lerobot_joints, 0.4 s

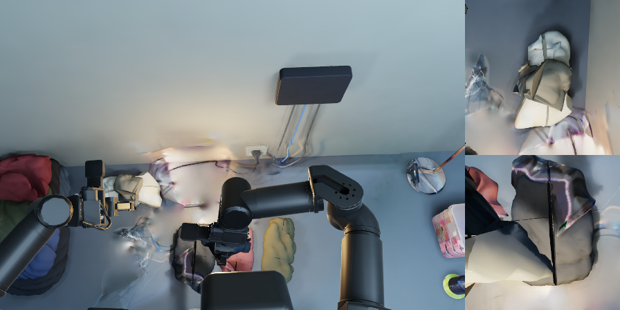R joints -84 -11 100 -104 -108 71 -31, 270 48 126, 0 11 -99, 100 -8 -1, 84. L joints -66 88 -74 -115 134 49 53, 369 382 200, 26 2 -97, 9 -100 0, 107. Camera 42 19 1328, 41 0 -91, 0 -100 0
{"right_j1.pos": -84.2, "right_j2.pos": -11.1, "right_j3.pos": 100.4, "right_j4.pos": -104.0, "right_j5.pos": -108.2, "right_j6.pos": 70.9, "right_j7.pos": -30.7, "right_grip.pos": 79, "left_j1.pos": -65.5, "left_j2.pos": 87.8, "left_j3.pos": -73.6, "left_j4.pos": -114.6, "left_j5.pos": 134.3, "left_j6.pos": 48.7, "left_j7.pos": 52.9, "left_grip.pos": 100}

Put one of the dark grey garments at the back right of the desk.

{"right_j1.pos": -85.1, "right_j2.pos": -20.5, "right_j3.pos": 100.8, "right_j4.pos": -109.8, "right_j5.pos": -96.2, "right_j6.pos": 72.3, "right_j7.pos": -19.4, "right_grip.pos": 41, "left_j1.pos": -65.5, "left_j2.pos": 87.8, "left_j3.pos": -73.6, "left_j4.pos": -114.6, "left_j5.pos": 134.3, "left_j6.pos": 48.7, "left_j7.pos": 52.9, "left_grip.pos": 100}
